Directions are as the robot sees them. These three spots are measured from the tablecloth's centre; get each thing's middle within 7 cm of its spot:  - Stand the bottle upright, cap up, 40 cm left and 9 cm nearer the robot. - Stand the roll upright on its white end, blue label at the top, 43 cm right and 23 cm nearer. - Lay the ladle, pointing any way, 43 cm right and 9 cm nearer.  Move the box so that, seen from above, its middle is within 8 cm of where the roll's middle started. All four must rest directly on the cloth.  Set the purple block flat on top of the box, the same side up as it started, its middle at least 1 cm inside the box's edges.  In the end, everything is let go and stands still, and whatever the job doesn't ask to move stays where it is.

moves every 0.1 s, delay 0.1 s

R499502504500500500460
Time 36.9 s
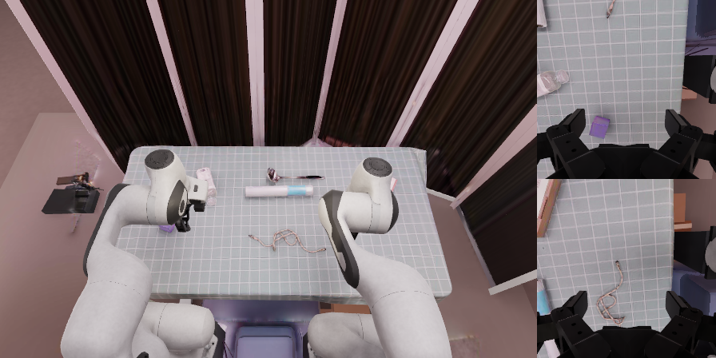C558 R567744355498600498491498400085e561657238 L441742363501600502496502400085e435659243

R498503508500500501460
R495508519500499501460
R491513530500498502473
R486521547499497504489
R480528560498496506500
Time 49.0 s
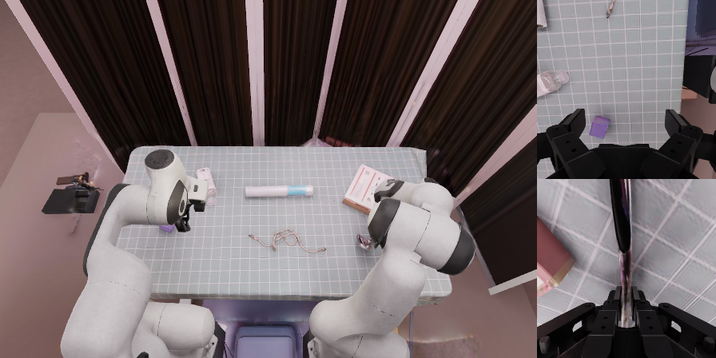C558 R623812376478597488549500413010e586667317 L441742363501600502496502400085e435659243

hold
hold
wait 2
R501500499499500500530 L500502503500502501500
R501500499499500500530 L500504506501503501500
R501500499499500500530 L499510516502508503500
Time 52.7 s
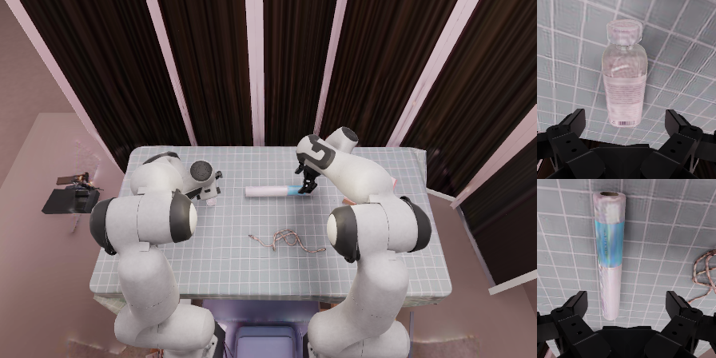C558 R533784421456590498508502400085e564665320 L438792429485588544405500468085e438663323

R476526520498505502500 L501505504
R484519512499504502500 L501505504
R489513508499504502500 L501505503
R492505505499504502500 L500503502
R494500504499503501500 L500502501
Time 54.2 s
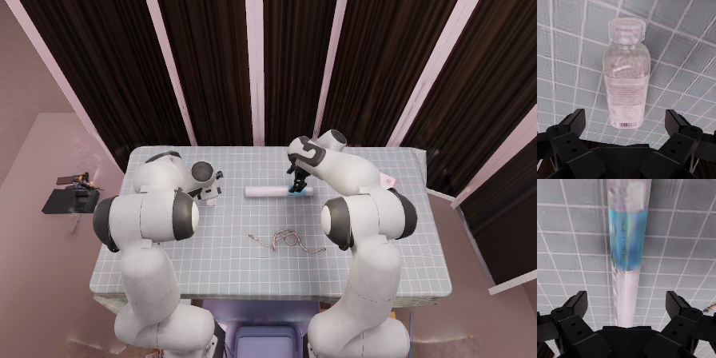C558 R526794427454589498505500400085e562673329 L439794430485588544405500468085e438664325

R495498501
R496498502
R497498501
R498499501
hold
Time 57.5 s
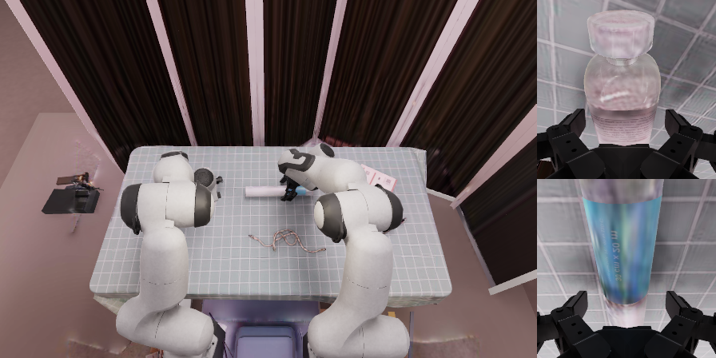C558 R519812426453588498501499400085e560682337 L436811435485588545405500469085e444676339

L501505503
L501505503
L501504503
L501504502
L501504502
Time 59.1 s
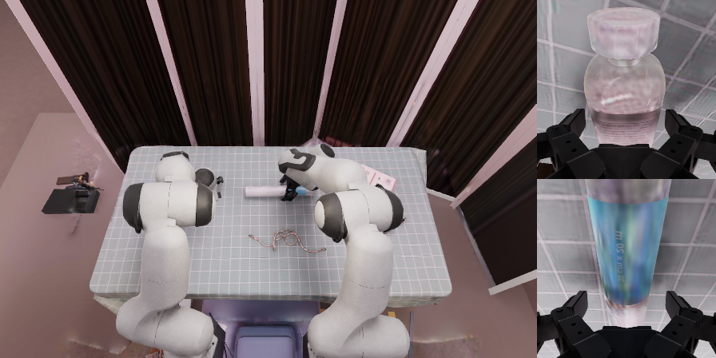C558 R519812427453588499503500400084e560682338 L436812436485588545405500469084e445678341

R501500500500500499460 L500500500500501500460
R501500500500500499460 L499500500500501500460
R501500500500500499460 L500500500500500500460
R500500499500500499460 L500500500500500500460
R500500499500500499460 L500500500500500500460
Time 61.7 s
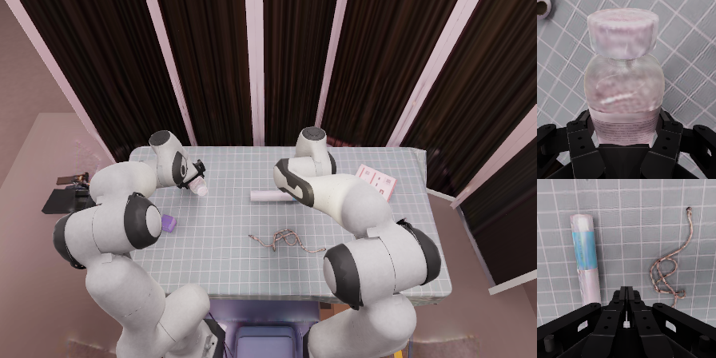C558 R533768400495600497497497400001e557654296 L430786424513598512422518440060e420661317

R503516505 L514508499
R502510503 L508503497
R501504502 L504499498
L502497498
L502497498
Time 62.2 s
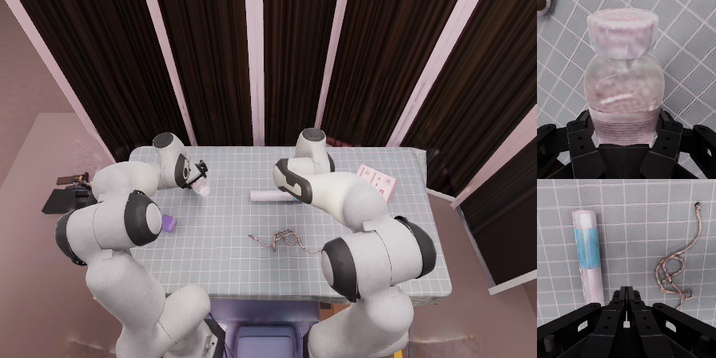C558 R533772402494600497497497400001e557655300 L432788425513598513422519440060e420662319

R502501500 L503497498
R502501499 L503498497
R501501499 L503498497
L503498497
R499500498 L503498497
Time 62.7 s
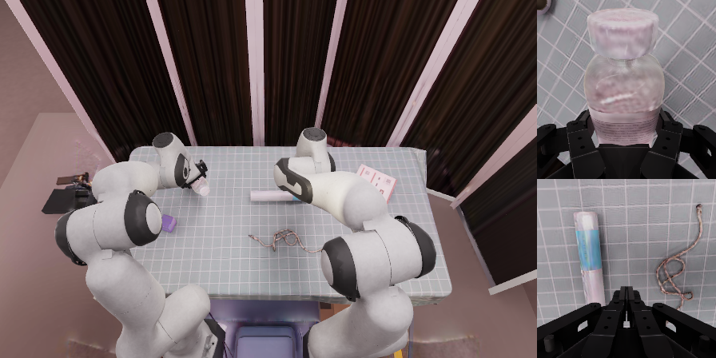C558 R534772402494600497497497400001e557655300 L432788425513598513422519440060e420662319

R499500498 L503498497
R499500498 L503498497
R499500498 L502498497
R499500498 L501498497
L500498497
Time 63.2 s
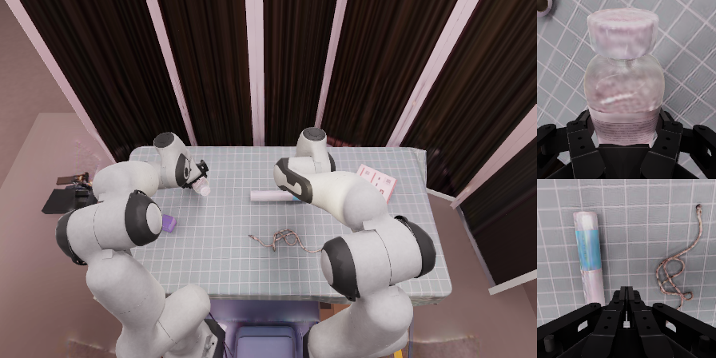C558 R534772402494600496497496400001e557655300 L432788425513598513422519441060e420662319

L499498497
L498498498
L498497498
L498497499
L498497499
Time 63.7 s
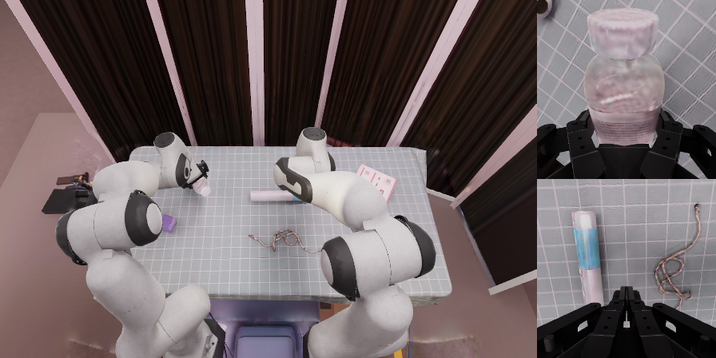C558 R533772402494600496497496400001e557655300 L433788425513598512421518441060e420662319

R500501502500500502540 L497495496499500499490
R500502505500500503540 L497492493497500498490
R501506512501500508540 L495484484493498494490
R503510520502499511540 L494477476489497490490
R505515530503499517540 L492469465483495484490
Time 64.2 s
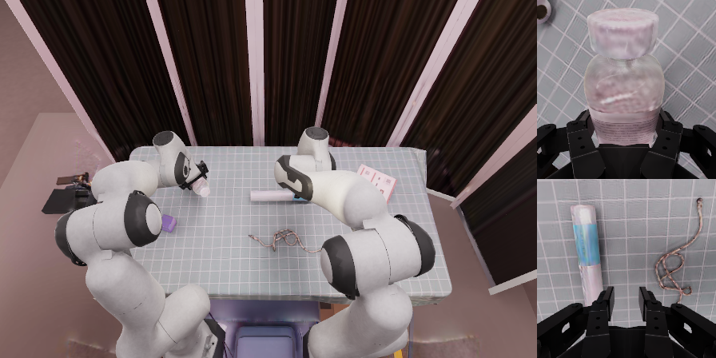C558 R532772403488599495498495400035e557655302 L432787422515599507422517440060e420662318

R508520538503499520540 L490464456480493480490
R507527542503499521532 L489467449477492477490
R506533543503500521520 L490472446476491475490
R500537537503500517508 L491484443476490474490
R495538530502500514500 L493493443476490473490
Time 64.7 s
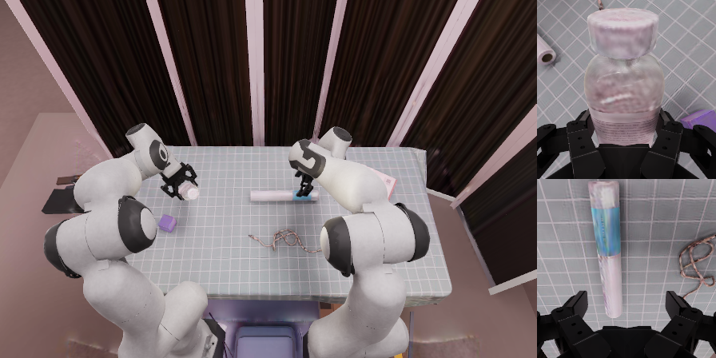C558 R533780414462593498500498400085e559661312 L427777403537591480431512428060e417660313

R492535521502500509500 L493506445475490473490
R491529514502500505500 L495515449475489472490
R493520509 L498527459477489472490
R495512506 L500534467478489473490
R498504505 L502534479483490477490
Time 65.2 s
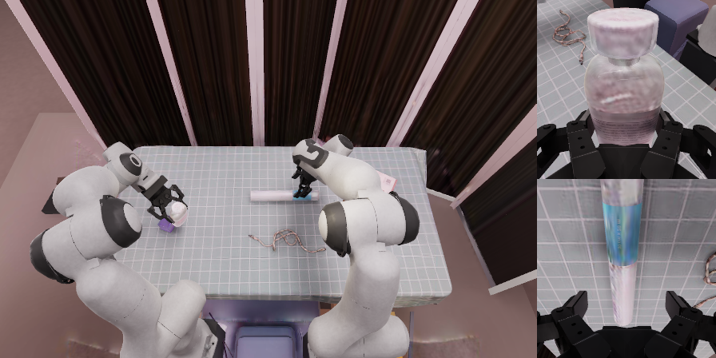C558 R531793420453588498502498400085e560668324 L422779379561568458441503419060e408663314

R501500504 L504531488486492481490
R502498504 L505521498491493487490
R502498504 L506512504495495491490
R502498503 L505504507497496494490
R503499503 L505498507498497496490
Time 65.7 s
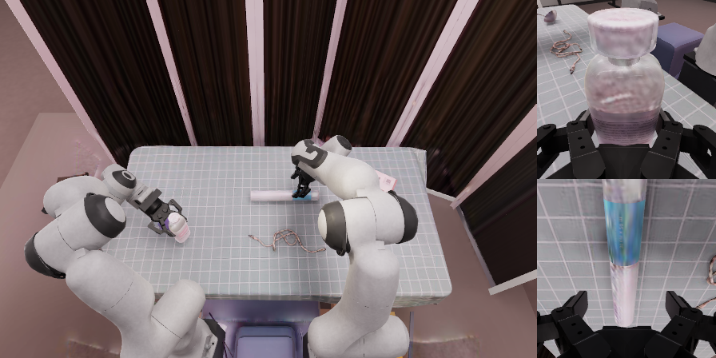C558 R530793420453588498502499400085e560669325 L421790373573551454446500416060e396673320

R503499503 L504497507498497497490
R503499502 L505497506498497497490
R503499502 L505498506498497497490
R503499502 L506499505498497497490
R503499502 L506499505498497497490
R503499502 L506499505498497497490
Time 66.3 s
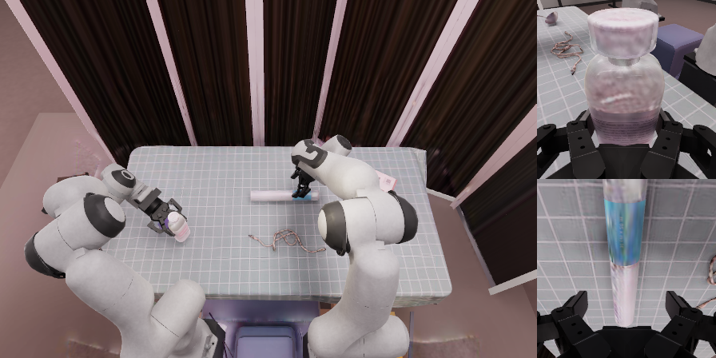C558 R530793420453588498502499400085e560669325 L421789373573550454446500416060e396674320

R502499502 L506499505498497497490
L506499505498497497490
L506499505498497497490
R500500498 L506500505499497497490
R500501498 L505500505499497497490
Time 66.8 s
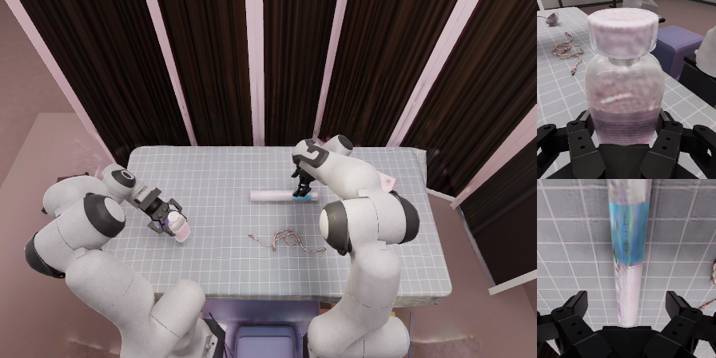C558 R531793421453588500501500400085e561669325 L421789373574549454447500415060e396674320

R500501498 L503501504
R501501498 L502500503
R501501498 L502500503
R501501498 L501500502
R501501497 L501500502
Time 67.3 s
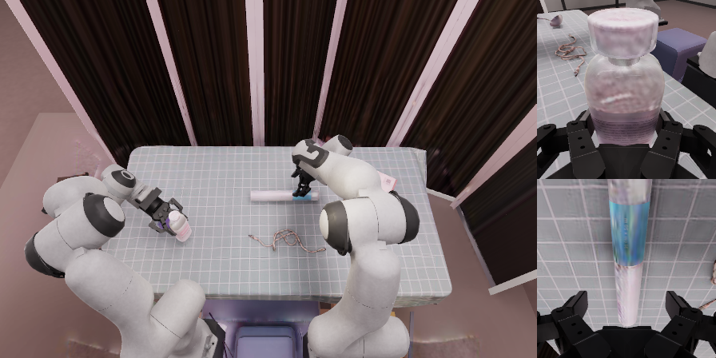C558 R531793421453588500501500400085e561669325 L422789374575548454448500415060e395675320

R500501497 L501500502
R500500498 L502500502
L502500502
hold
hold
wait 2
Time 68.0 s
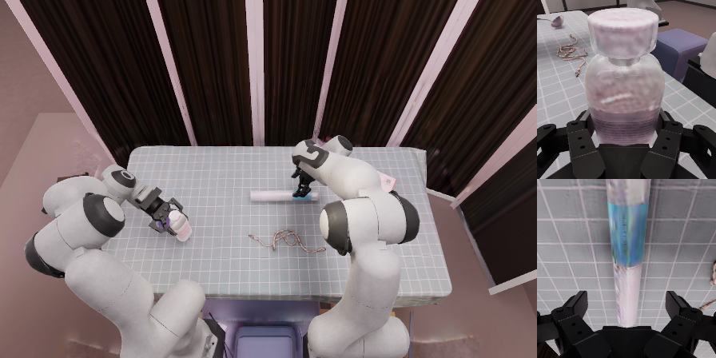C558 R531793421453588500501500400085e561669325 L422789374575548455448500414060e395675321

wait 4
R499503499 L499500500
R498507499 L499502500
R494519499 L499505500
R491529499 L499508499
R492527500 L499508499
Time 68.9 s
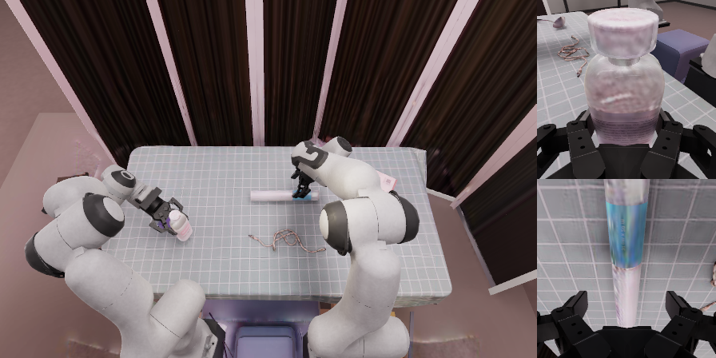C558 R530795420453588500501500400085e561669325 L422789375576547455449500414060e395675321

R492530501 L499510500
R492529503 L499510500
R492526504 L499511501
R492523505 L499511501
R493520506 L498511501502501502490
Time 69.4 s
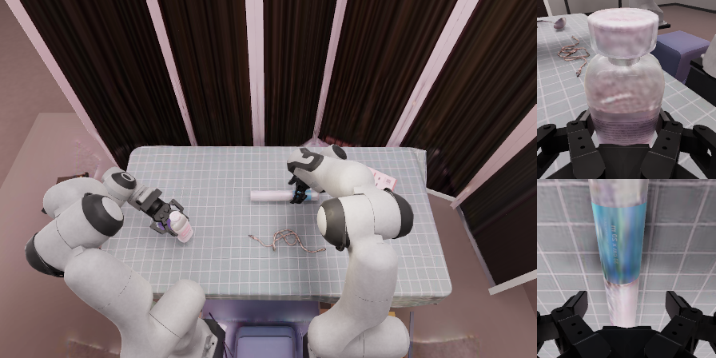C558 R528804419454589500501500400085e560673329 L423791374577545455450500414060e393677321

R493516507 L498511501502501503490
R494514508 L498510501502502503490
R493513509 L498510500502502503490
R494512509 L498510500501502502490
R494512509 L498510499501502502490
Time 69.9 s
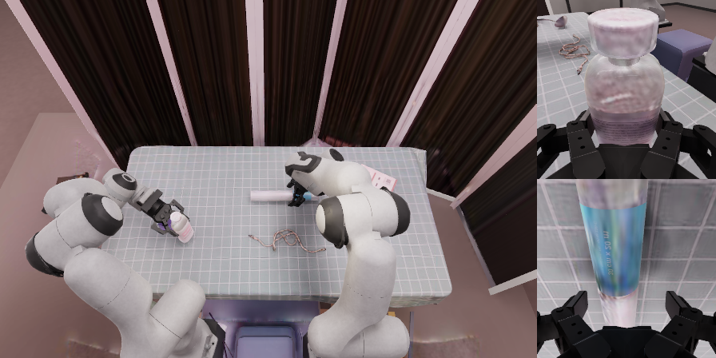C558 R526809418454589499501500400085e560675331 L423793375577546456450500413060e393678322

R494511509 L497510499501502502490
R495509509 L497509499502502503490
R495507509 L497508500502502503490
R496505509 L497507500502502503525
R496504508 L497506499502502503525
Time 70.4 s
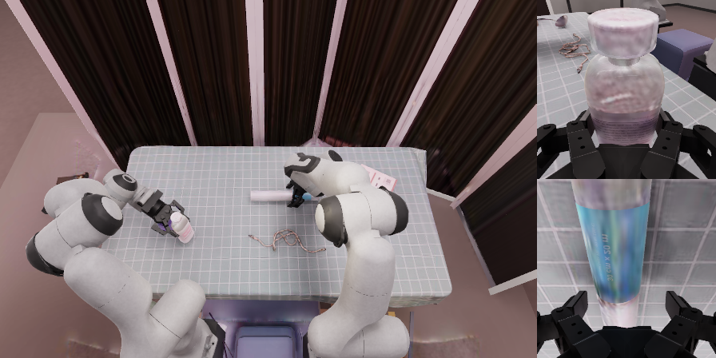C558 R526811419453589499501500400085e560676333 L423794375578545456450500413060e392678322

R496504507 L497506499502502503525
R497504505 L497506499502502503519
R497503503 L498507499502502503506
R497502502 L498507498501502503500
R497501501 L498507498501502503500
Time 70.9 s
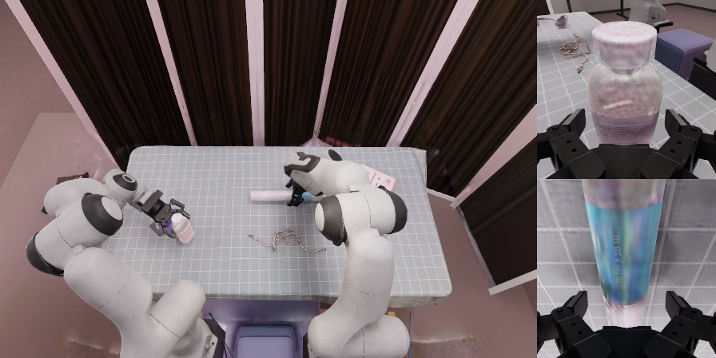C558 R525812420453588500501500400085e560678334 L423794375577545456450500413085e392678322

R498501501 L497507498501502503500
R498501501 L497507498501502503500
L497507498501502503500
L497507498501502503500
L497507498501502503500
L497506498501502502500
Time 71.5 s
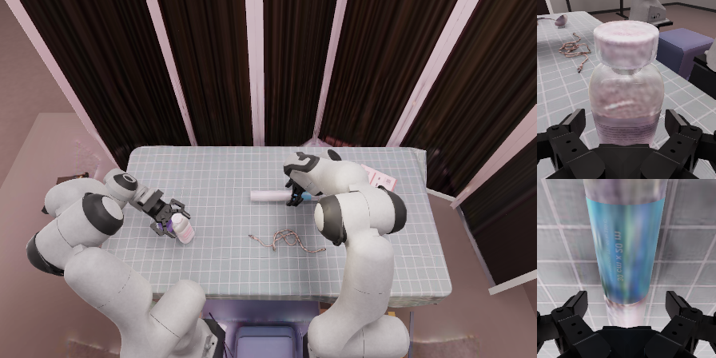C558 R525812420453588500501500400085e560678334 L423794375577546456450500413085e393679323

L497505497501502502500
L497503497
L498502497
L498502497
L498502497
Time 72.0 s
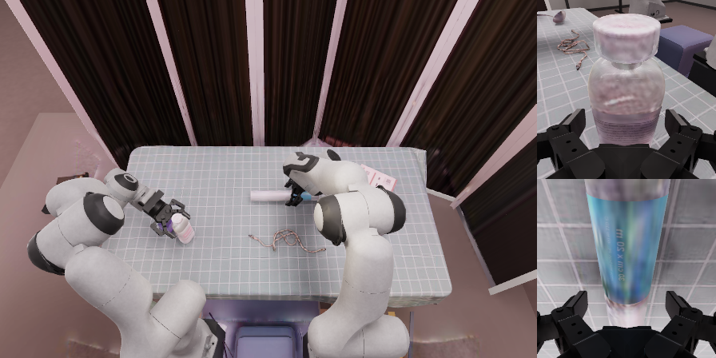C558 R525812421453588500501500400085e559678334 L423795375576547456450500414085e393679323

L498502497
L498502497
L498502497
L499501498
L499501498
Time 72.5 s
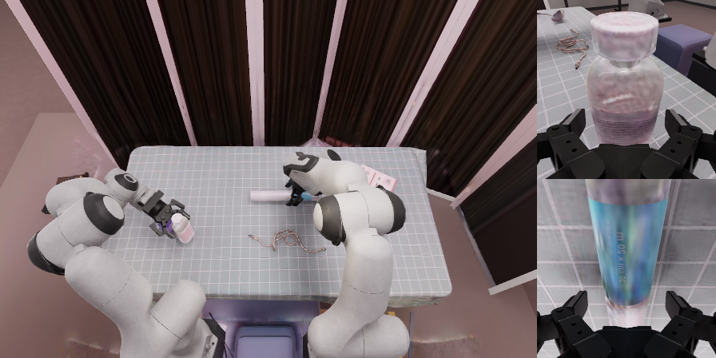C558 R525812421453588500501500400085e559678334 L422796375576547455449500414085e393679323

hold
hold
R500499499499500500460
R500499499499500500460
R500499499499500500460
